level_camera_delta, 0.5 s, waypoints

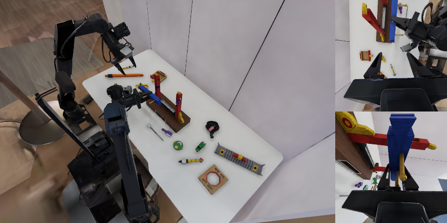R -94 728 612, 90 5 42, 0 -99 12, 27. L -197 627 697, 43 86 -27, -67 9 -74, 69. Camera 900, 0 82 57, 100 0 0

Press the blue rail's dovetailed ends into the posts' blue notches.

R556502480505503505473 L524478480492499481501
